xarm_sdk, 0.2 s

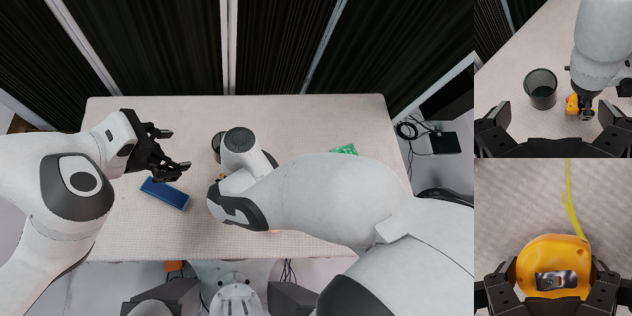R 434 27 21, 0 0 -100, -56 83 0, 65. L 426 169 292, 40 -58 -71, -82 -57 0, 85. Camera 199 35 847, 36 -1 -93, 4 -100 3
right.set_servo_cartesian([433.8, 27.3, 21.4, 179.9, 0.1, -145.9])
right.set_gripper_position(646)
left.set_servo_cartesian([425.6, 169.0, 292.2, -179.7, -44.8, -55.7])
left.set_gripper_position(846)

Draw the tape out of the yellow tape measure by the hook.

right.set_servo_cartesian([434.2, 27.7, 20.5, 180.0, 0.2, -145.8])
right.set_gripper_position(244)
left.set_servo_cartesian([425.7, 169.1, 292.3, -179.5, -44.8, -56.1])
left.set_gripper_position(850)
